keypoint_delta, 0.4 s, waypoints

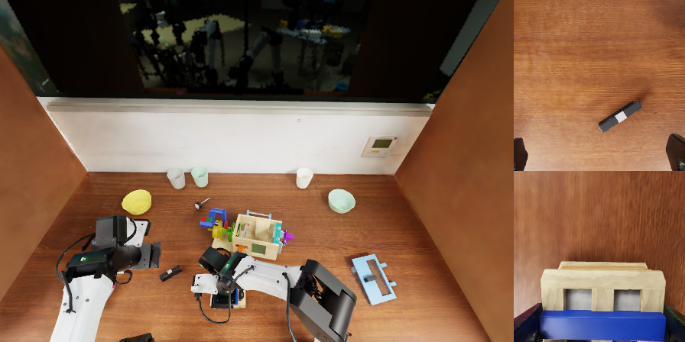R -99 835 229, -27 96 -1, -6 0 100, 66. L -319 687 299, -1 87 48, 100 0 3, 84. Camera 886, 2 73 69, 100 -3 0

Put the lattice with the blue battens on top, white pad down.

R500500500501501472498500528 L500500500505500500496500500
